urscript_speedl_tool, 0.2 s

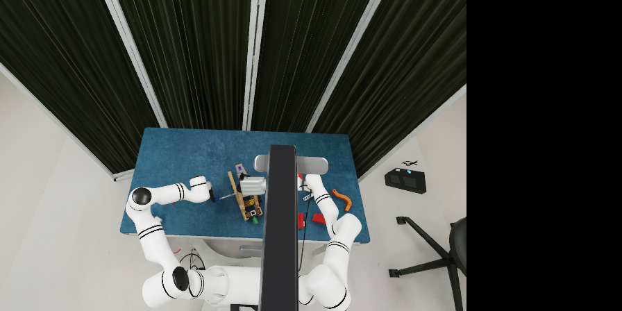R 63 1100 448, -21 81 55, -94 -1 -34, 43, tips -9 71 133, -8 135 140, -15 90 84, -33 89 79, -52 94 76. L -83 1152 377, 43 75 -51, -26 64 72, 19, tips -7 71 134, -5 115 141, 5 84 86, 23 85 82, 42 91 79. Camera 1268, 1 88 48, 100 -1 0

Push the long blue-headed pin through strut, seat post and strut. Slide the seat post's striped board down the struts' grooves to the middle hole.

speedl(in_tool([0.000, 0.000, 0.000, 0.00, 0.00, 0.00]), a=5) # right
rq_move(255) # right
set_thumb([0.000, 0.000, 0.000]) # right
set_index([0.000, 0.000, 0.000]) # right
set_middle([0.000, 0.000, 0.000]) # right
set_ring([0.000, 0.000, 0.000]) # right
set_little([0.000, 0.000, 0.000]) # right
speedl(in_tool([-0.018, 0.002, 0.006, 0.00, 0.00, 0.00]), a=5) # left
rq_move(255) # left
set_thumb([0.000, 0.000, 0.000]) # left
set_index([0.000, 0.000, 0.000]) # left
set_middle([0.000, 0.000, 0.000]) # left
set_ring([0.000, 0.000, 0.000]) # left
set_little([0.000, 0.000, 0.000]) # left
